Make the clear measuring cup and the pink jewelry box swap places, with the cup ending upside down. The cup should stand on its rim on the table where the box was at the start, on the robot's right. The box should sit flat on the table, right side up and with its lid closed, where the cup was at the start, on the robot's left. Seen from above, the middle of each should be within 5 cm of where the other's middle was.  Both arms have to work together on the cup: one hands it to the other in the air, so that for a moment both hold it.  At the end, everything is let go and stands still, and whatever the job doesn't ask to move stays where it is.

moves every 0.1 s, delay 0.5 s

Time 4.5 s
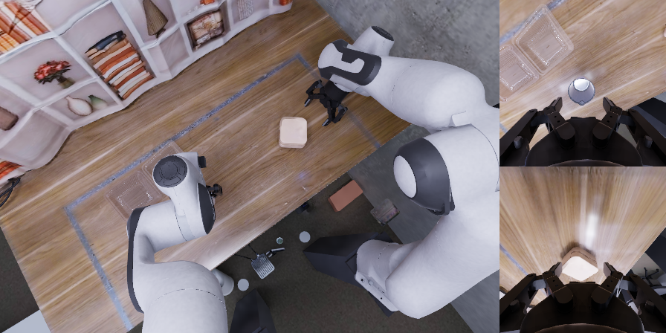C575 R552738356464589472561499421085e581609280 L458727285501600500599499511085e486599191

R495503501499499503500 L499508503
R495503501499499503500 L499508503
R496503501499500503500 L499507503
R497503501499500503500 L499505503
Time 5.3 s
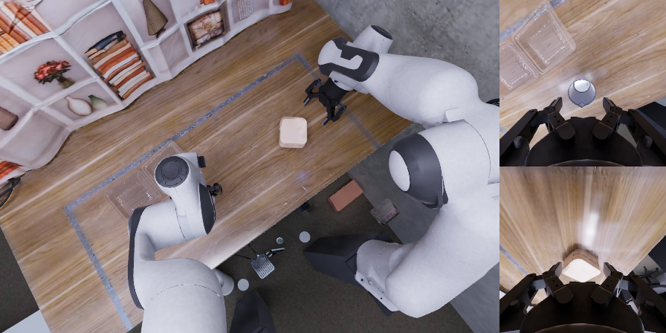C575 R551740358462588470561499421085e580611283 L457729285501600500599499515085e485599192

L500498499
hold
L501499499
L501499498
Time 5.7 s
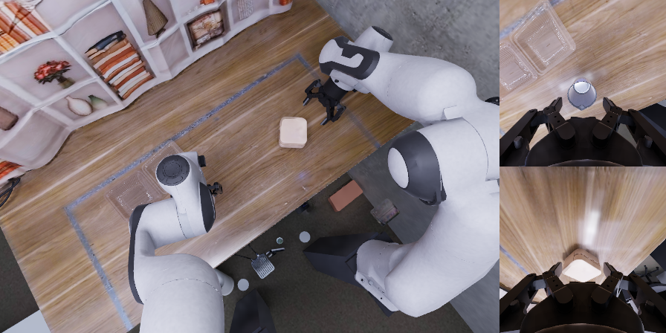C575 R551741358461587469561500421085e580612284 L457731286501600500599500515085e484600193

L501499498
L500499498
L500499498
L500499498
L500499498
L500499498
L500499498
L500499498
L500499498
L500499498
R500503499 L500502499
R500507499 L500505500
R500519499 L499513501
R500532499 L499521501
R501541499 L500530502
R502547501 L501537503
R500539500 L501537504
R497529500 L501533505
R490517497 L501524505
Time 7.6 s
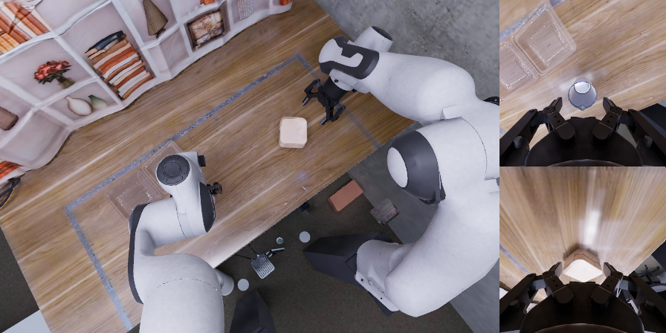C575 R550742358460586469561500421085e580613285 L457731286500600500599500515085e484600194

R483509494 L500515505
R475505487 L500509506
R469505479 L499506506
R465504472 L499505506501499500460
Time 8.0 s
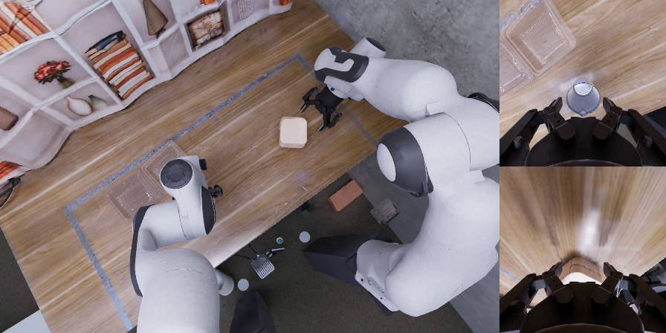C575 R550752356460586468561499421085e578616288 L457739285500600499599500515085e482602197

R464502467 L499505506501499500460
R473500472 L500505505501500500460
R473498471 L500505504500500500460
R472497471 L500505504500500500460
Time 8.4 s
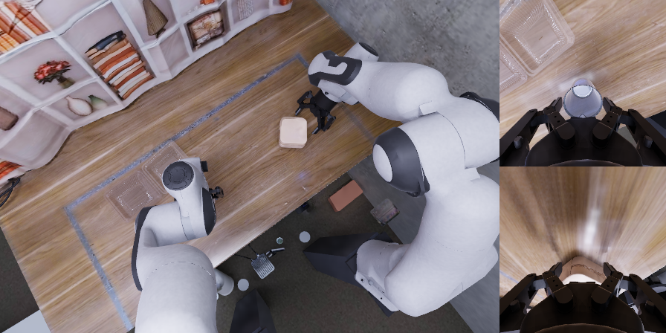C575 R545754354459586468562500421085e576618289 L457742285500600499599500515085e480604199

R478498475 L500505503500500500460
R475498472 L500504503500500499460
R472499470 L500503502
R477499475 L500503502
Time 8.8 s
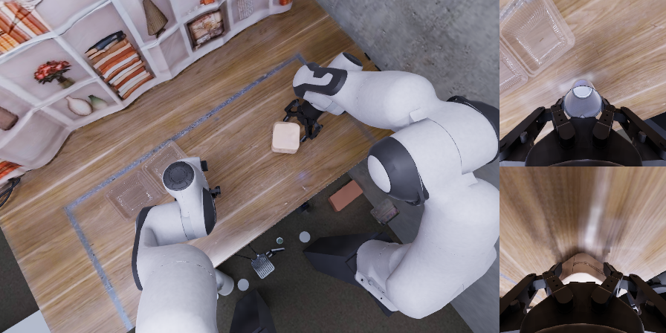C575 R534756347460586468563500422085e573616286 L457742285500600500599500515067e480604199

R474499472 L500492502
R472499471 L500481502
R478499475 L500479502
R479498476 L499466500
